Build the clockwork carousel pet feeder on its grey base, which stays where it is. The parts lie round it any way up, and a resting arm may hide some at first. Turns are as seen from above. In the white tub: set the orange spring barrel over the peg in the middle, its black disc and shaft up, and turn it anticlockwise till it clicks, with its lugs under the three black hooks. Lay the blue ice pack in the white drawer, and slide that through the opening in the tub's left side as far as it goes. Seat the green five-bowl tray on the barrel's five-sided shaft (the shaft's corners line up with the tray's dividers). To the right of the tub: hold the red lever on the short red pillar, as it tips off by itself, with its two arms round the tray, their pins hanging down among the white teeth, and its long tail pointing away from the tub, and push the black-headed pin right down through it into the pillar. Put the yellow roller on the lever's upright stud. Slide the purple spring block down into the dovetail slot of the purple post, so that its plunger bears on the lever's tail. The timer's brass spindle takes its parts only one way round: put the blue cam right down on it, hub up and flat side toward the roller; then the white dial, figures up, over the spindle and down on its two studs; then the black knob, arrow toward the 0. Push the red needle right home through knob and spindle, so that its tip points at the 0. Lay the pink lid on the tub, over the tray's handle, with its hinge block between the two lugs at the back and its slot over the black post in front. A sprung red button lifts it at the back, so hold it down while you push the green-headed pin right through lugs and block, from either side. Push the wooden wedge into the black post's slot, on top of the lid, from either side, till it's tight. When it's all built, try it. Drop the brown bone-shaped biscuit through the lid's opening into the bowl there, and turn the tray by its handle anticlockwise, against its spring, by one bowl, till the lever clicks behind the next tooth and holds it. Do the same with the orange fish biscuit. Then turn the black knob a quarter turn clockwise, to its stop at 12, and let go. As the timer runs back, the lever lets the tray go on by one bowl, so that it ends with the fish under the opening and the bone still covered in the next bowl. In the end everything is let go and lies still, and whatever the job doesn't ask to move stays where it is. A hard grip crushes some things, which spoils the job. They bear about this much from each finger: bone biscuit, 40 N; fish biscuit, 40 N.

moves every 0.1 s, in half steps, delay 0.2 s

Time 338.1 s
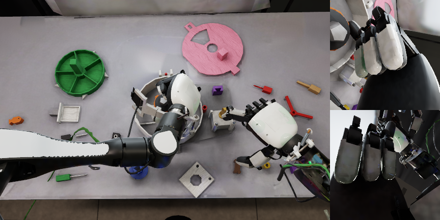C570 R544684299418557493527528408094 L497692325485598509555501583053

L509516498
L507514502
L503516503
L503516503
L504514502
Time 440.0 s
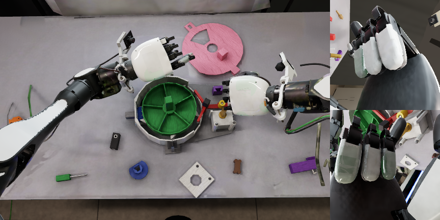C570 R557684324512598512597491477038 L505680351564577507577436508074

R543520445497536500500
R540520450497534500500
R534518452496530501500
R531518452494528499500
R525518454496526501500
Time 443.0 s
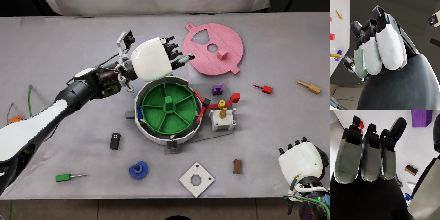C570 R591701279518598503518500402038 L505680351564577507577436508074

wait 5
R495508509
R490518516503502500500
R485526520
R484532515
R486526511
R492524506
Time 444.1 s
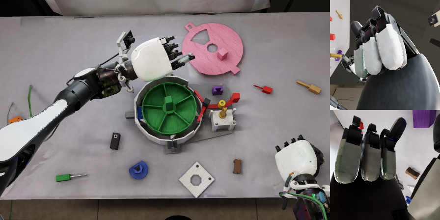C570 R590705282518598505517501402038 L505680351564577507577436508074

R495520504
R500520503
R500516503
R501516502
R503516500
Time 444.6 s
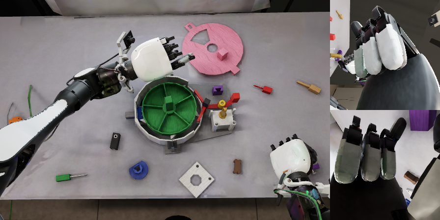C570 R589709283517598504517501401038 L505680351564577507577436508074

R502514499
R500508497
R500504500
R500504500497498500460
R500504500497498500460
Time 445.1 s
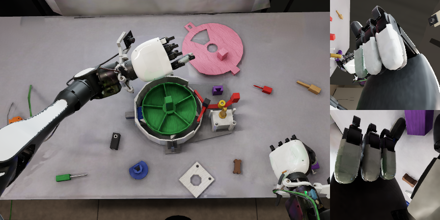C570 R589711284518598505517502402039 L505680351564577507577436508074

R503502503500500500474
R501502502500500500479
R500502500500500500479
R500500500500500500479
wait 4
R498484501
R498468504
R492450512501500507490
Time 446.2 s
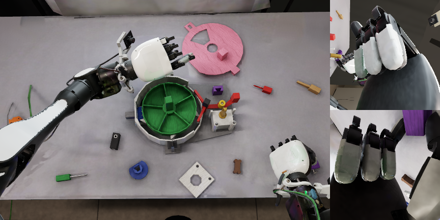C570 R589711283518598503517500401025 L505680351564577507577436508074

R488438520502500512490
R481432533499498518490
R473432543500500526490
R470432552501500530490
R470434558499500531490
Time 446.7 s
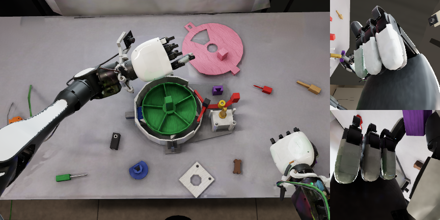C570 R584702286503600500516500401025 L505680351564577507577436508074

R468436556498500532490
R471436557499502534490
R473436555501502533490
R473440555499500531490
R469446553499500534490
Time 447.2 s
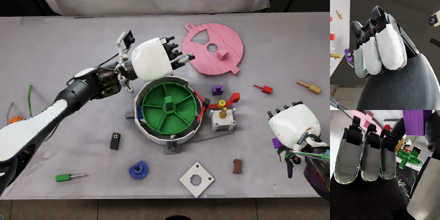C570 R571688299466594496514501401025 L505680351564577507577436508074

R466450553499502534490
R467462552498502532490
R464470554498502535490
R461486554498500535490
R457496552499500537490
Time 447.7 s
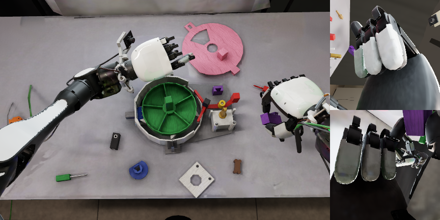C570 R562677311437577494511501401025 L505680351564577507577436508074

R453504550499498537490
R451506547497498538490
R452508546496498537490
R451508547497500538490
R450508546497500538490
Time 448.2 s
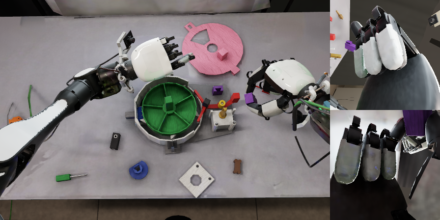C570 R552676323414551493508501400025 L505680351564577507577436508074

R452508539496498534490
R466508528499498524490
R472510523499500518490
R475510517498500517490
R477510516498500517490
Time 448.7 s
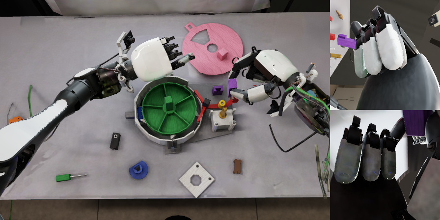C570 R544677332405530493508500400025 L505680351564577507577436508074

R483508511500500513490
R489510506501500507490
R493510503499498506490
R493512503
R494512502501500504490
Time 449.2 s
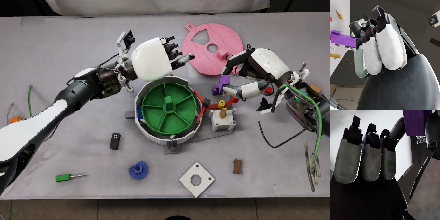C570 R540679335402519493507500400025 L505680351564577507577436508074

R496510498
R497512497
R499506498
hold
hold
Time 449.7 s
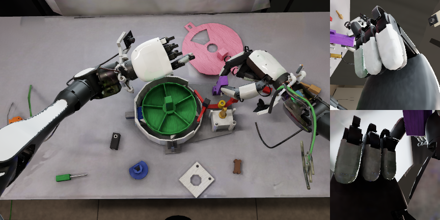C570 R539682336402518493507500400025 L505680351564577507577436508074

hold
hold
hold
hold
hold
R500504497499500498490
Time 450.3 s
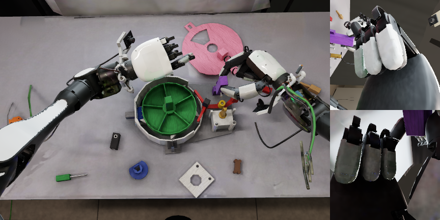C570 R539682336402517493507500400025 L505680351564577507577436508074

R500510497496498498490
R502514496
R503516497496500498490
R502514499
R500514500
R500514500
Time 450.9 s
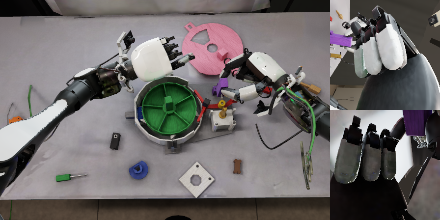C570 R540684335402518492508498400025 L505680351564577507577436508074

R499514498
R497510500
R498506501
hold
hold
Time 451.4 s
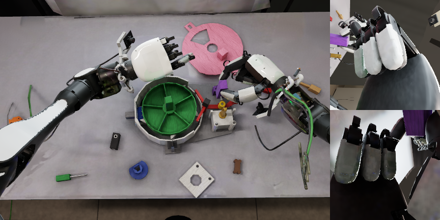C570 R539687335402518492508497400025 L505680351564577507577436508074

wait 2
R500504500
R500506500
R500508500
R500510500
R500510500
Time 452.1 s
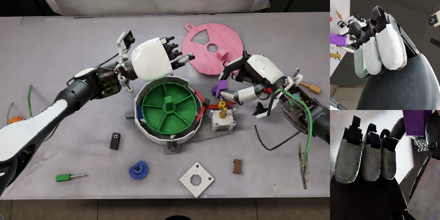C570 R540687335402518492508497400025 L505680351564577507577436508074

R500508500
R498506501
R497506500
R497506500
R497506500
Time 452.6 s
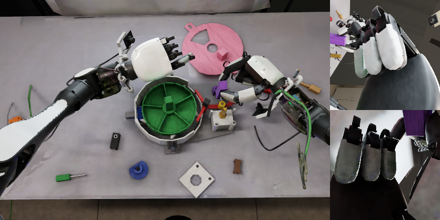C570 R540688335402517492508498400025 L505680351564577507577436508074

R498506501
R500506500
R499506498
R499504498
R500504500
R500504500
R499504498
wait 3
R497502497
R499502496
R503500497
R506500501
R508500501
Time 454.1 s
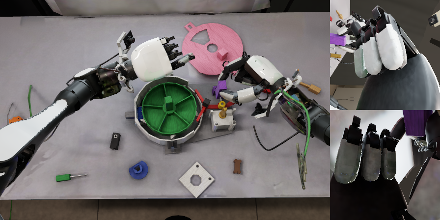C570 R539688335402517492507498400025 L505680351564577507577436508074

R504494502
R503490503
R503490503
R501488504
R500484503
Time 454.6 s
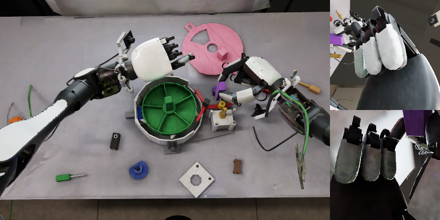C570 R539690335402518492507496400025 L505680351564577507577436508074

R498482501
R503482500
R506482501504500505490
R506482501504500505490
R508482501
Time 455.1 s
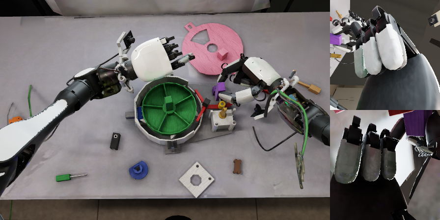C570 R539691335402520492507496400025 L505680351564577507577436508074

R508480501
R506482501
R507482502
R507482502
R506482501
R506484501
R504488502
R503494503
hold
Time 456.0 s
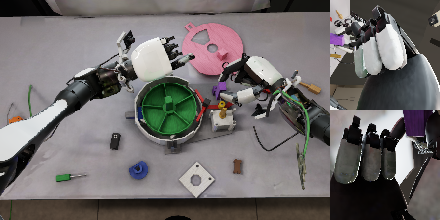C570 R540689335402518492507497400025 L505680351564577507577436508074

hold
R500506500
R497514500
R496514498
R497516500500500503490
R497518500
R497520500
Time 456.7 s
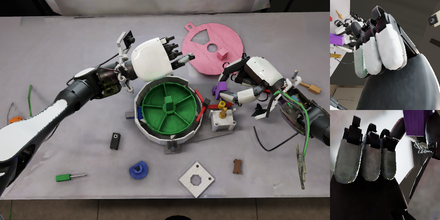C570 R540690335402517492508498400025 L505680351564577507577436508074

R496518498500498500490
R496516498
R497512500
R497508500
R497504500
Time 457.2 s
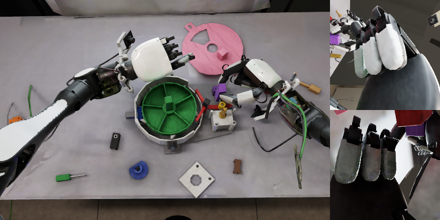C570 R540693335402517492508498400025 L505680351564577507577436508074

R497504500
R496504498
R497502500
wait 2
R497502500500500500516
R499502498500500500516
R499500498500500500512
R499500498500500500508
R500500500500500500506
